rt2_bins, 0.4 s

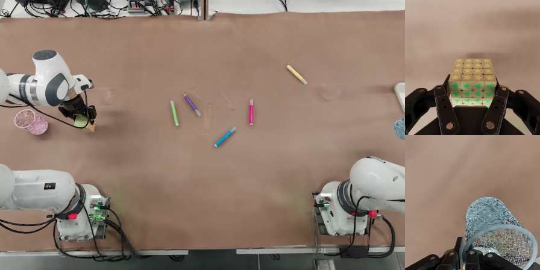R 254 -711 260, -20 19 -96, -61 -79 -3, 6. L 328 543 78, -25 4 -97, -5 -100 -3, 60. Camera -95 25 1038, 35 0 -94, -1 -100 -1

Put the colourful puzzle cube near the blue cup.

0 158 144 144 128 127 128 255 138 94 129 128 128 136 105
